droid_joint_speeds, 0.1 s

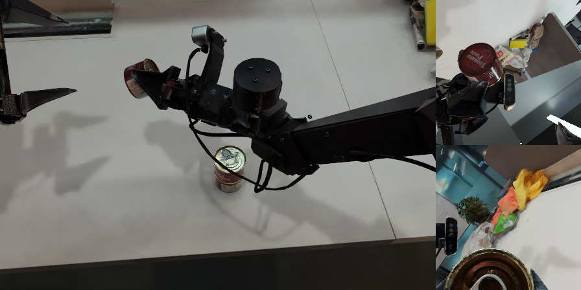R joints 40 110 57 54 -20 48, 376 93 185, 50 87 0, 56 -32 -77, 53. L joints 7 84 77 -48 60 -87, 355 194 255, 37 -83 -42, 82 8 56, 87. Camera -42 9 609, 56 -3 -83, -6 -100 0

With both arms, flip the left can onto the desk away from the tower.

[0.03, 0.29, 0.13, 0.51, 0.07, 0.25, 0.54, 0.01, 0.00, 0.00, -0.01, 0.00, 0.01, 0.00]
